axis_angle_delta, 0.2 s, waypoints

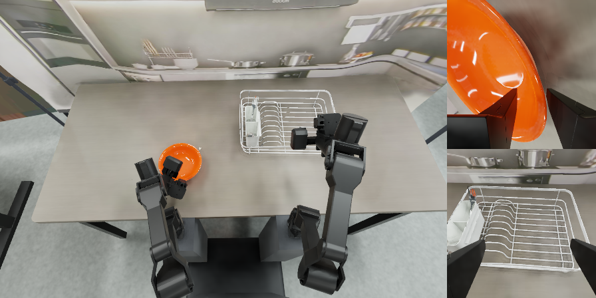R 258 -255 265, 83 2 -56, 3 -100 1, 86. L 194 249 42, 59 -6 -81, -71 44 -55, 29. Camera -163 26 909, 48 2 -88, -1 -100 -2

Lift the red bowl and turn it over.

right gripper: 8.6
left position: 0.0 0.1 -0.1; rotation: -0.85 0.33 0.40 0.2; gripper: 0.0
